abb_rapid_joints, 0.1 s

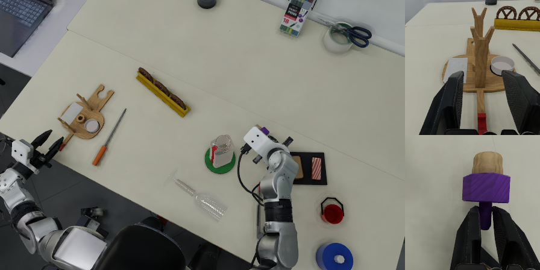R joints -65 -30 42 33 -7 30 42, 442 -96 54, 57 30 -76, 82 -30 49, 12. L joints 5 40 53 50 -29 -19 -73, 183 438 70, 98 -9 -18, -9 -100 0, 35. Camera 106 -58 940, 29 14 -95, 45 -89 0
T_ROB_R: MoveAbsJ [-65.4,-30.2,41.6,33.0,-6.9,30.2,42.0], vmax, fine, tool0;
T_ROB_R: g_MoveTo 11.9;
T_ROB_L: MoveAbsJ [5.0,40.3,52.5,50.0,-29.1,-19.0,-72.8], vmax, fine, tool0;
T_ROB_L: g_MoveTo 34.9;

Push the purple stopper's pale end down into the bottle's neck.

T_ROB_R: MoveAbsJ [-66.5,-31.1,42.5,30.2,-7.9,31.4,43.3], vmax, fine, tool0;
T_ROB_R: g_MoveTo 0.0;
T_ROB_L: g_MoveTo 33.8;
